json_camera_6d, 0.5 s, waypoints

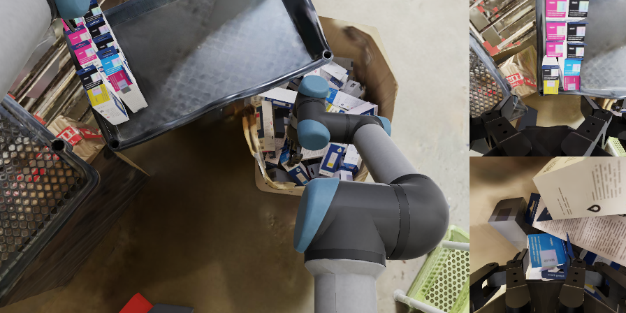R 176 -1 1196, -10 62 78, 0 -78 62, 46. L -340 -219 688, 5 30 95, 90 -42 8, 85. Camera 964, 0 -19 -98
{"right": {"position": [0.176, -0.001, 1.196], "rotation": [-0.995, -0.063, -0.079, 0.000, -0.782, 0.623], "gripper": 0.046}, "left": {"position": [-0.340, -0.219, 0.688], "rotation": [-0.426, -0.858, 0.288, 0.904, -0.420, 0.084], "gripper": 0.085}}

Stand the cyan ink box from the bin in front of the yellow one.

{"right": {"position": [0.176, -0.001, 1.194], "rotation": [-0.995, -0.063, -0.081, 0.000, -0.785, 0.619], "gripper": 0.020}, "left": {"position": [-0.340, -0.219, 0.688], "rotation": [-0.426, -0.858, 0.287, 0.904, -0.420, 0.084], "gripper": 0.085}}
